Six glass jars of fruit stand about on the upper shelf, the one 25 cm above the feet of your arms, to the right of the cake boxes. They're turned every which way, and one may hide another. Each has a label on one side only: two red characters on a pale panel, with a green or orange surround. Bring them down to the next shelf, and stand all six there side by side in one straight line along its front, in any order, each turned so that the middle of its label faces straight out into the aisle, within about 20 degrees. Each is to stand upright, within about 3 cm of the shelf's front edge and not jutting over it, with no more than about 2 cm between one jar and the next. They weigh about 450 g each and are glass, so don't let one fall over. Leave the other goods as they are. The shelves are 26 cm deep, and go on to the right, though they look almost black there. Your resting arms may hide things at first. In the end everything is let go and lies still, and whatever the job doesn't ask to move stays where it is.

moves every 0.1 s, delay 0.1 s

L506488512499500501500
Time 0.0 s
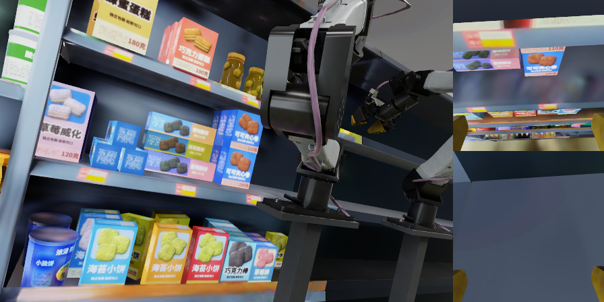C500 R621449505456555571587505550094 L527468409459557571587502549094

L512477524498500501500
L518470535496500502500
L520470540497500502500
L519472539499499501500
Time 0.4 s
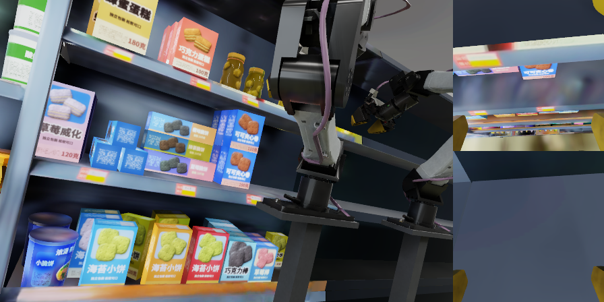C500 R621449505456555571587505550094 L530462416457561567587508548094

L513479527
L512477527506499501500
L512476529510499503500
L512472534512498505500
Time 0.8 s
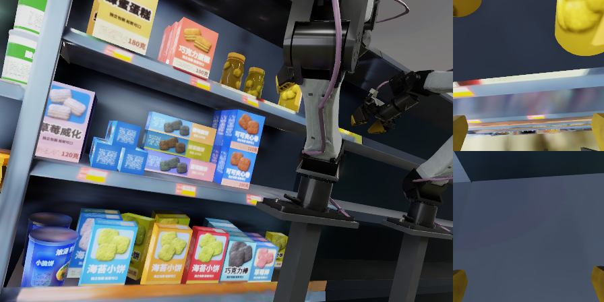C500 R621449505456555571587505550094 L536457425457562566588511546094

L508469531519496507500
L504466525525495507500
L502465516531496507500
L499468511532495507500
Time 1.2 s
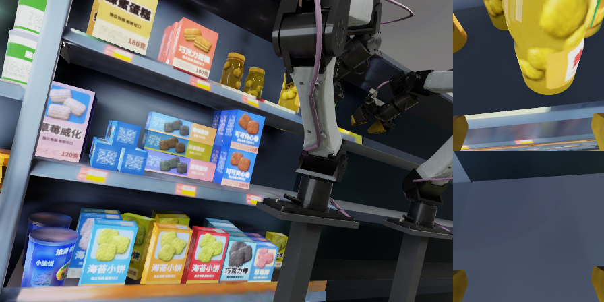C500 R621449505456555571587505550094 L541450435456550575589510545094

L500474506532496506500
L502477504531496505500
L500485504522495504500
L495490504514493502500
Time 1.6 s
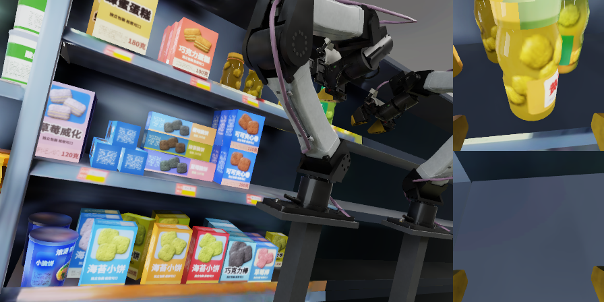C500 R621449505456555571587505550094 L545446438458523588590501543094

L492493505508493501500
L493497504504495500500
L495499505502497500500
L498502506
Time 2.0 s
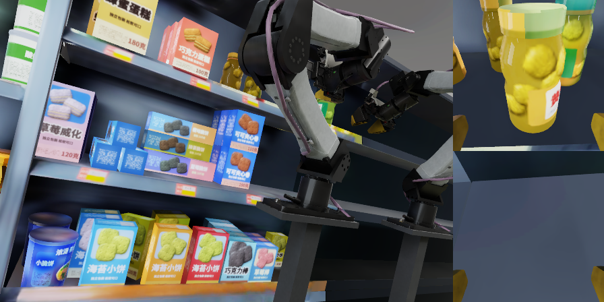C500 R621449505456555571587505550094 L543446440452518586587498549094

L500504505
L501503503
L501500502
hold
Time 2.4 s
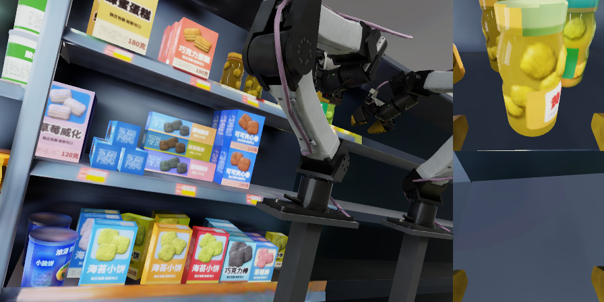C500 R621449505456555571587505550094 L543447441452518586587498549094

hold
hold
hold
hold
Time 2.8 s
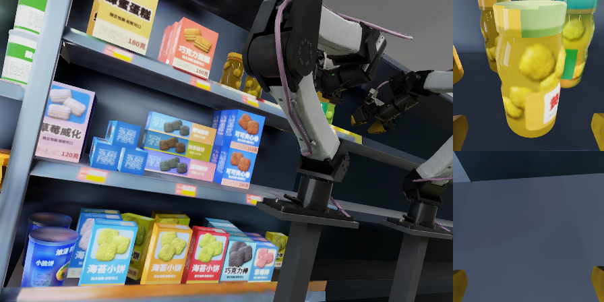C500 R621449505456555571587505550094 L543447441452518586587498549094

hold
hold
L504498507500505500500
L507496514500510499500
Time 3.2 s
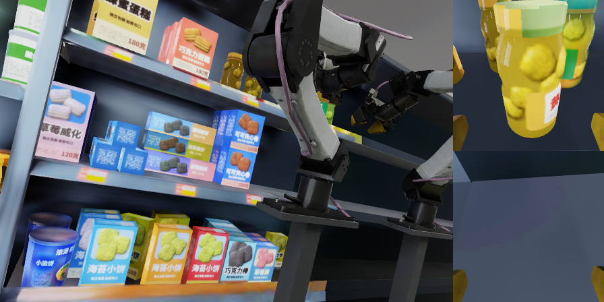C500 R621449505456555571587505550094 L543447441453518586587498548094

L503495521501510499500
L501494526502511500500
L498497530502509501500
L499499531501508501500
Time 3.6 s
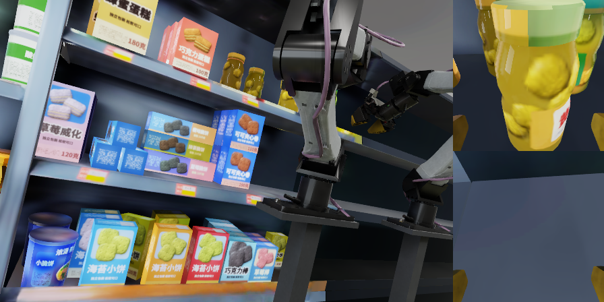C500 R621449505456555571587505550094 L538447446453519586588498548094

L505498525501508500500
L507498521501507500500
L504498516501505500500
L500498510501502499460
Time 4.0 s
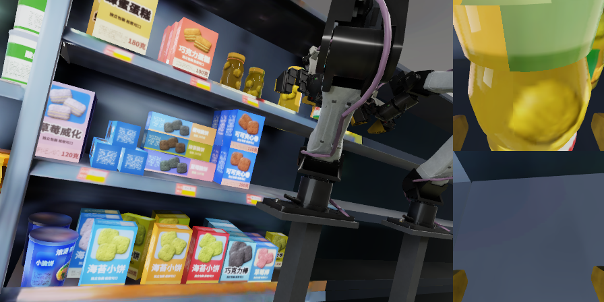C500 R621449505456555571587505550094 L538448452456520587589500545094

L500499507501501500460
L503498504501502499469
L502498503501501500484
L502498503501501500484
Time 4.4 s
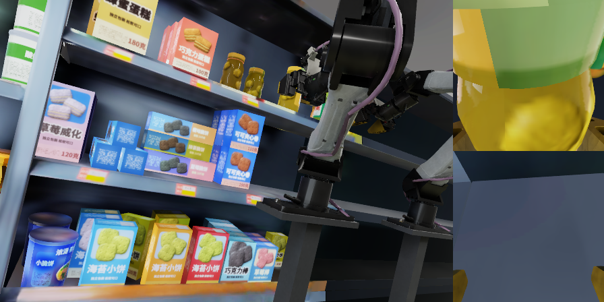C500 R621449505456555571587505550094 L537448453456520587589500545062

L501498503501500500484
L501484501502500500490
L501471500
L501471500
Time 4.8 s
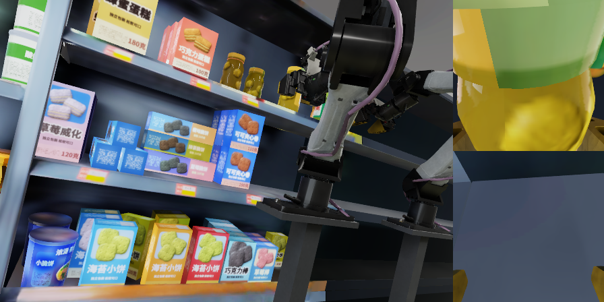C500 R621449505456555571587505550094 L537448454456520587589501545062

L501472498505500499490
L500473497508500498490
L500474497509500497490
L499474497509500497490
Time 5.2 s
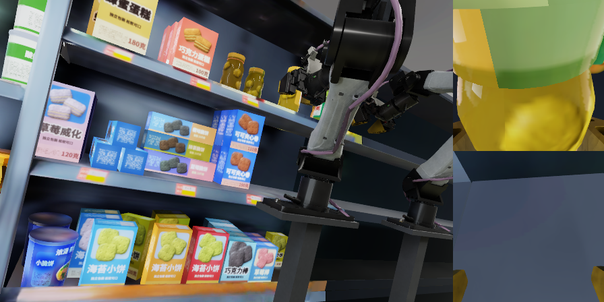C500 R621449505456555571587505550094 L537448454456524586589504545062

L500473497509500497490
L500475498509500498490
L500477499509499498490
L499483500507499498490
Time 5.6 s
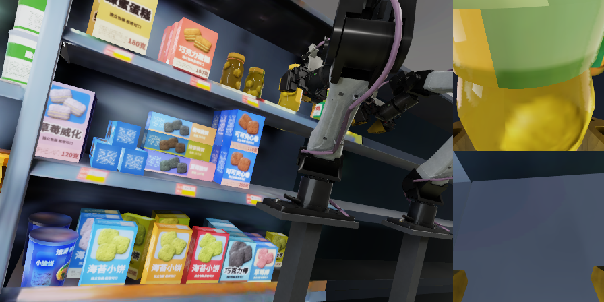C500 R621449505456555571587505550094 L538445454456523587590503544062

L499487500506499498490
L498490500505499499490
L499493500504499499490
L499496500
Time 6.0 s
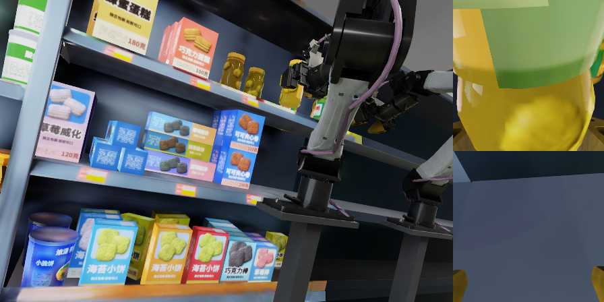C500 R621449505456555571587505550094 L538443454457520588590501544062

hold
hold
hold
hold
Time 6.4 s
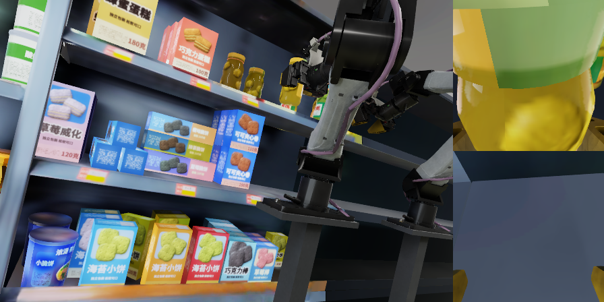C500 R621449505456555571587505550094 L537442454456519588589499545062

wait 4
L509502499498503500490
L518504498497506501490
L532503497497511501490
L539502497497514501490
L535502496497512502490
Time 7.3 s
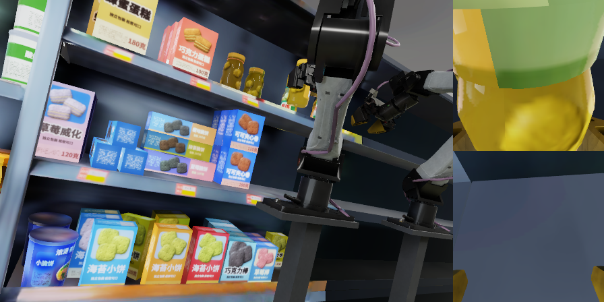C500 R621449505456555571587505550094 L547441454467519593594499533062

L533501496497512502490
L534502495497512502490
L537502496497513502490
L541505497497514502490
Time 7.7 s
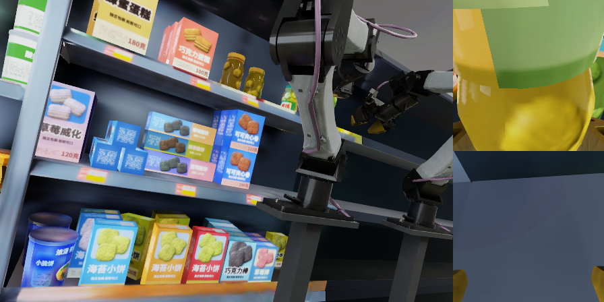C500 R621449505456555571587505550094 L559439453482517597598498519062

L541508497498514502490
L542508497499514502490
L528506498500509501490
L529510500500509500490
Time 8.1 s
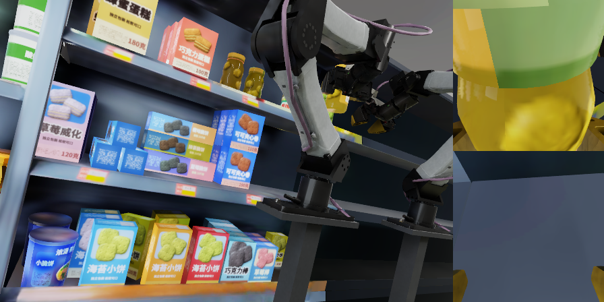C500 R621449505456555571587505550094 L575440451502518598600498499062

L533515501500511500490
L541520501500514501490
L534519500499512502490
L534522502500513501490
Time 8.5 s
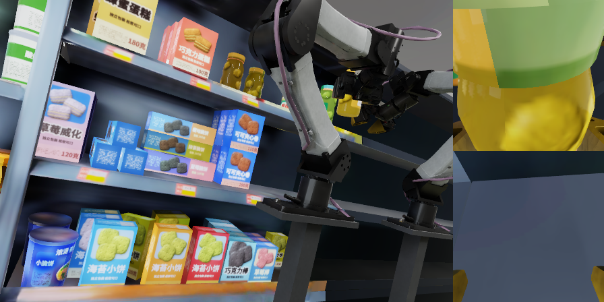C500 R621449505456555571587505550094 L583441452510517598599496490062

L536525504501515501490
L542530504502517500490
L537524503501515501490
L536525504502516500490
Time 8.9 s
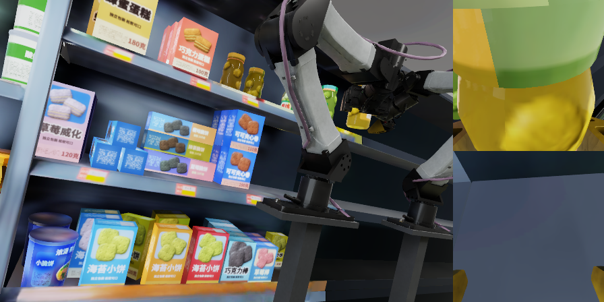C500 R621449505456555571587505550094 L593449454521517596598496480062

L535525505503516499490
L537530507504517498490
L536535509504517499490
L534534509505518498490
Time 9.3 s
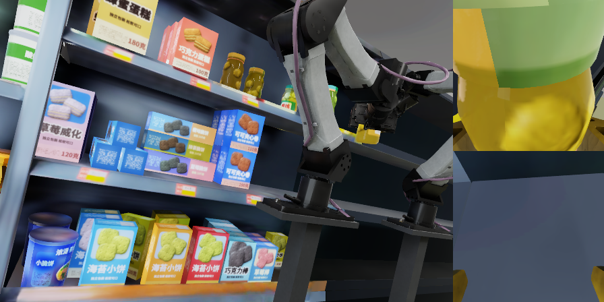C500 R621449505456555571587505550094 L603458456533517593594496467062

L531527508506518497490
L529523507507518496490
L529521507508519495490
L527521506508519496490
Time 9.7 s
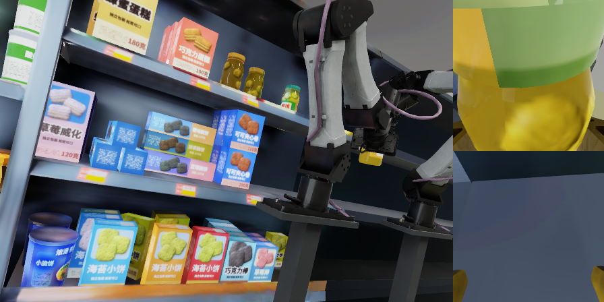C500 R621449505456555571587505550094 L611472461545518588589497455062

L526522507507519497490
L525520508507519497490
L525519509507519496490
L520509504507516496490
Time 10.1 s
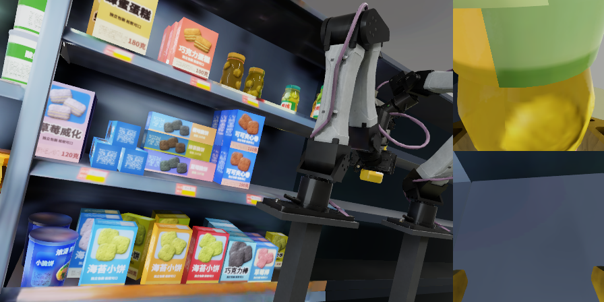C500 R621449505456555571587505550094 L617486466555519581583497444062

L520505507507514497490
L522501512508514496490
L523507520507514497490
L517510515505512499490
